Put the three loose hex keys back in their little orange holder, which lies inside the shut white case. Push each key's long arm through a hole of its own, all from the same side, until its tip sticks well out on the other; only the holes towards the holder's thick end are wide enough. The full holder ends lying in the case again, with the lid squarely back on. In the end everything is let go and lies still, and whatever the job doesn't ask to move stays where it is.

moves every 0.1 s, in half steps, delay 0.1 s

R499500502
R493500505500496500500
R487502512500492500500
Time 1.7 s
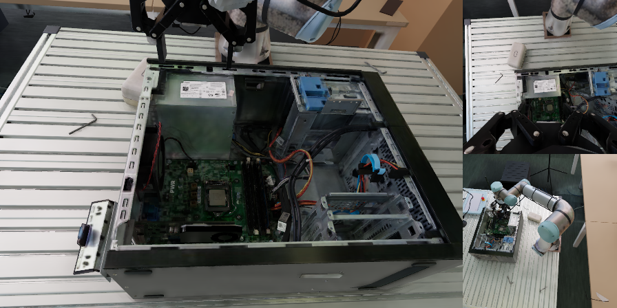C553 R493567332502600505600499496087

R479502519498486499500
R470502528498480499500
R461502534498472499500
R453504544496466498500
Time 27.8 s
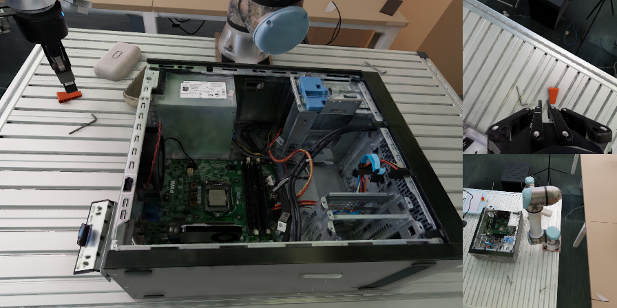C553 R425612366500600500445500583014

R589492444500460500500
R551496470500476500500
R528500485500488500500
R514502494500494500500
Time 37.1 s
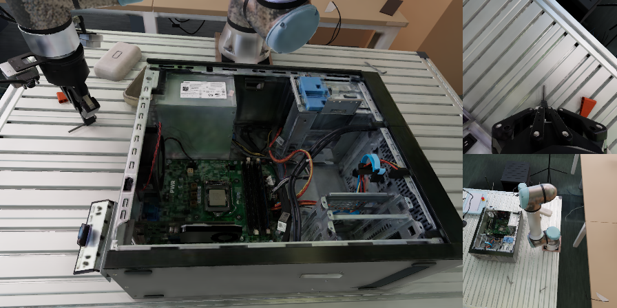C553 R434622354501600500432500573002

R500490500500666500498
R501494498500682500498
R501496498500690500498
R501496498500696500498
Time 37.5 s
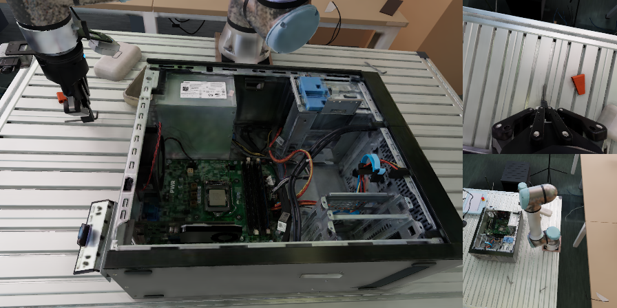C553 R434621354501600500486500599002

R499496497502702501498
R499498497502662501498
R499498497500622500498
R501498498500582500498
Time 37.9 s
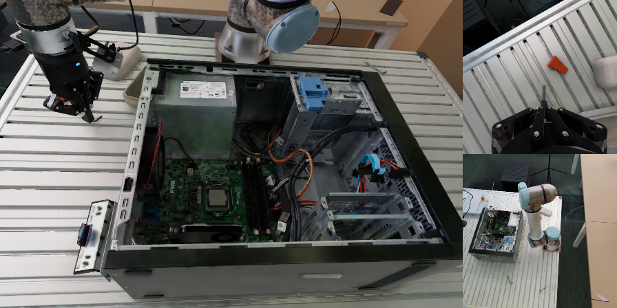C553 R434621354500600500553500585002

R501498498500546500498
R474486516500536500498
R427464553500552500498
R403450572500560500498
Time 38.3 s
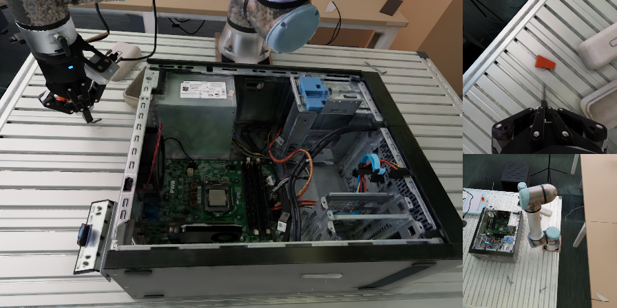C553 R433621354500600500574500567002

R416456565500550500498
R440466548500536500498
R466480528500520500498
R482488513499510502498
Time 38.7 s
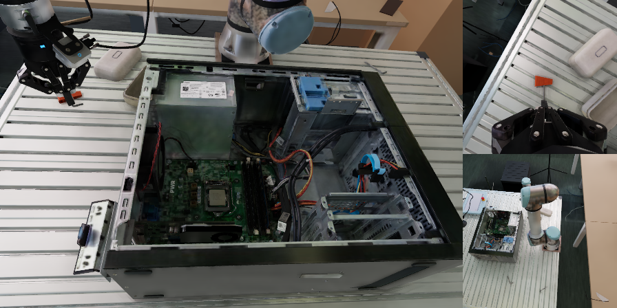C553 R423616362501600500586499550002

R491492504
R496496503
R498496499
hold
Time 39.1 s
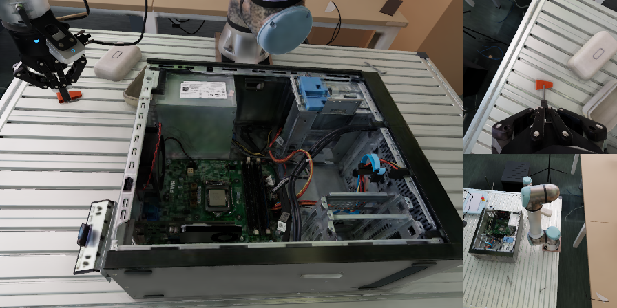C553 R422615363500600500588500547002

hold
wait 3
R506520487
R516552468
R523570458
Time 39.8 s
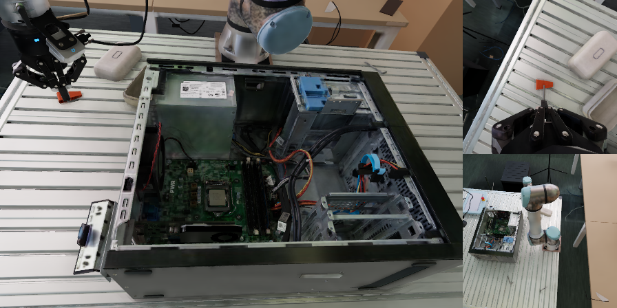C553 R422615362499600500588501547002

R521562463
R515546474
R509526487
R505514494
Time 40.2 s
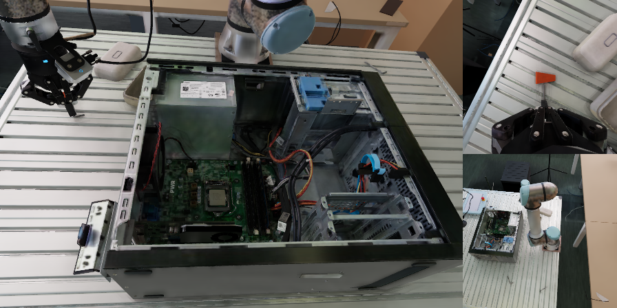C553 R424622358500600500588501548002

R501508498
R500506500
hold
hold
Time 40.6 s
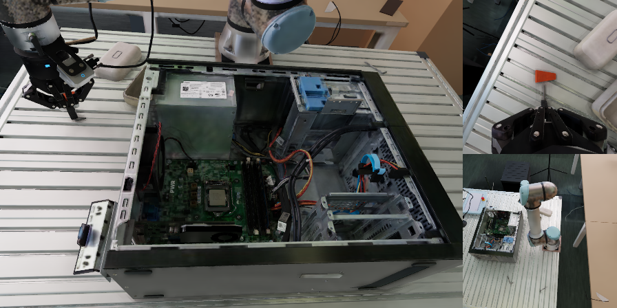C553 R425623357500600500588500547002

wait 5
R498500504
R497500505
R496502507
R496502507
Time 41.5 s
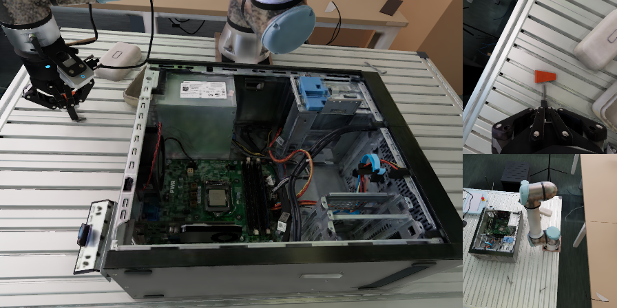C553 R424624358500600500588500547002

R497502505
R498502504
hold
hold
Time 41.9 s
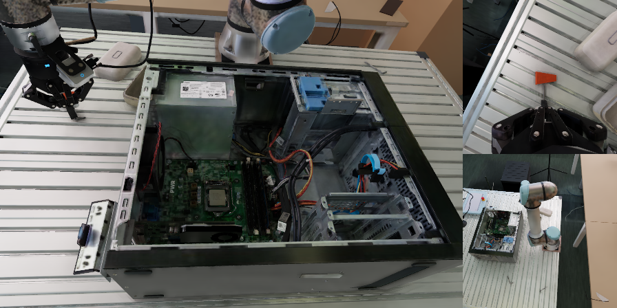C553 R424624358500600500588500547002

hold
hold
R502502501
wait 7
R502498501
R501492503
R500494504
R499494506
R497494505
R495496506
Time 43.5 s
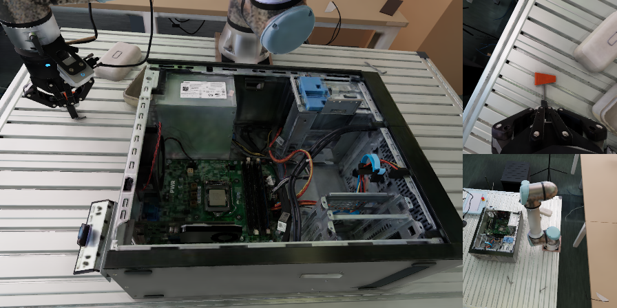C553 R424624359500600500588500547002

R495496506
R495496506
R496496507
R497496505
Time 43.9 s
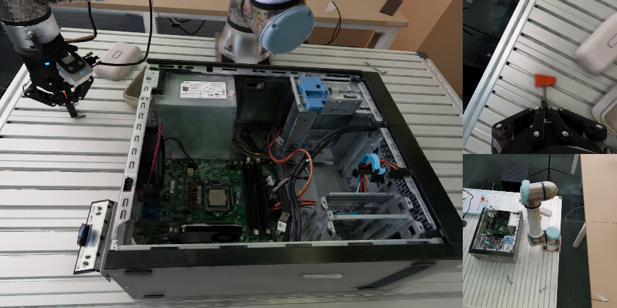C553 R423624360500600500588500547002

R498496504
hold
hold
hold
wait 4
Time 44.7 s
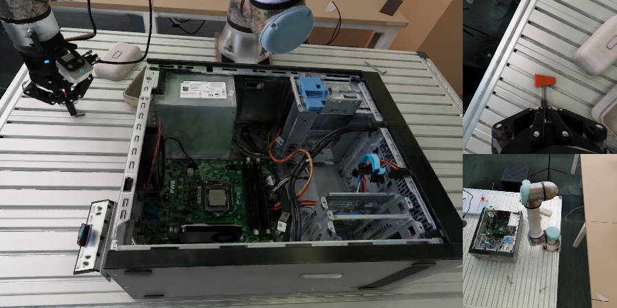C553 R423623361500600500588500547002

hold
hold
R501502498
hold
R498502499
R497502501
R498502504
R498502504
R498500504
R498500504
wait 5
R493500514
R478500540
R471500553
R474500547
R481498533
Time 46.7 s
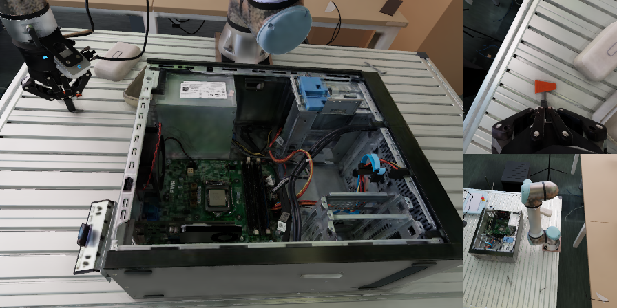C553 R421623364500600500588500547002

R488498519
R494498508
R498498504
hold
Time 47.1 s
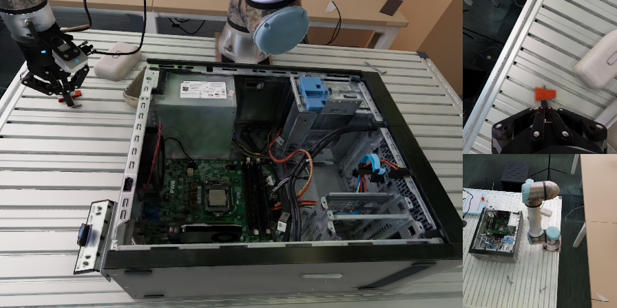C553 R419623368500600500588500547002

hold
hold
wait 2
R501500498501498498514
R501500498501498498505
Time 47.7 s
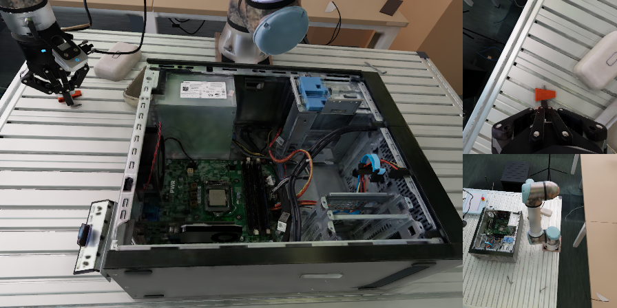C553 R419623368500600500588500547002

R501500498501498498505
R498500499500500500505
hold
hold
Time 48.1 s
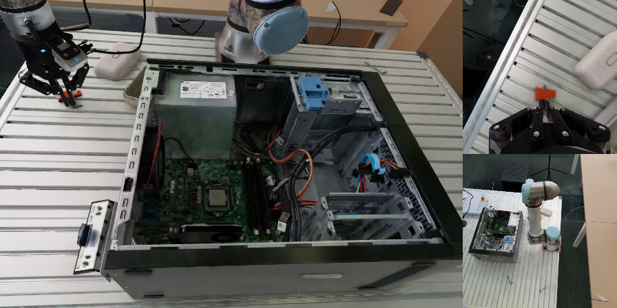C553 R419623368500600500588500548007

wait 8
R498500499
R499488497
R499476497
R527442487500500500507
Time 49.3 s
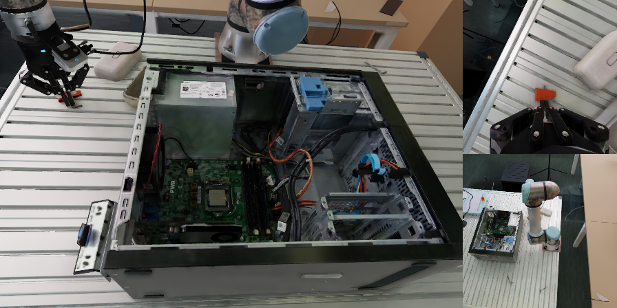C553 R419623368500600500588500547007

R551408474500498500507
R577382463500498500507
R596366456500498500507
R605358452
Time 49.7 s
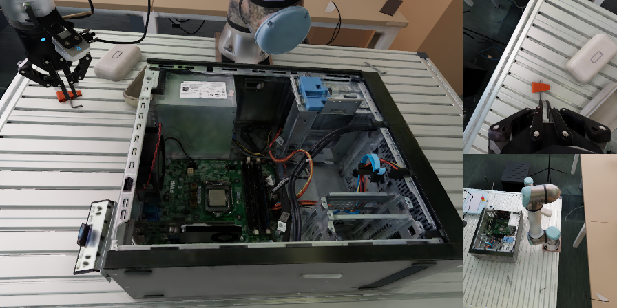C553 R424614365501600500588499548013

R584390462
R584388462
R587384461
R596372456
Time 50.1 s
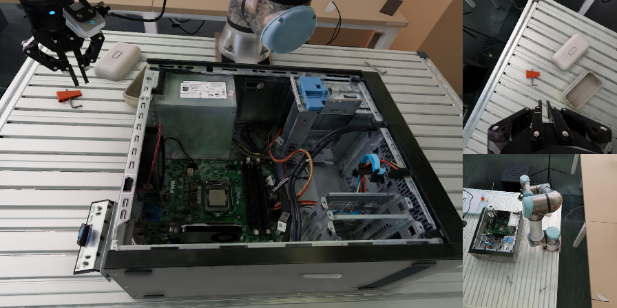C553 R435600360501600500588499548014

R605362452
R583392464
R586388463
R589386462
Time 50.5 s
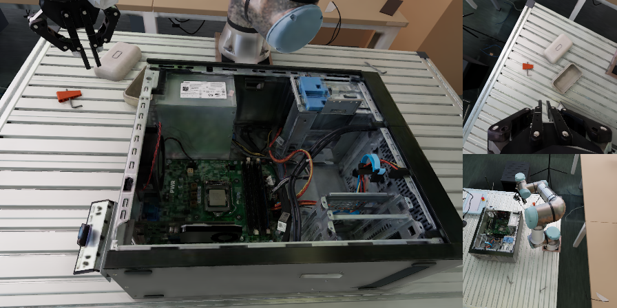C553 R446585355501600500588499548014

R598374457
R578398465
R556426474
R532456485
